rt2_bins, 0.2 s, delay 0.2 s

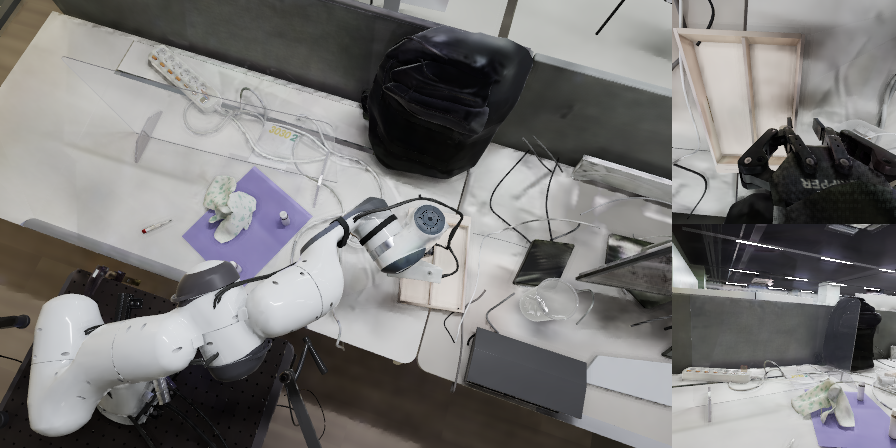R 504 -579 57, 1 2 -100, -18 98 2, 42. Camera 172 -488 1243, 29 10 -95, 32 -95 0

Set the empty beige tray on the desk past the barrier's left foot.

0 128 127 122 128 122 127 134
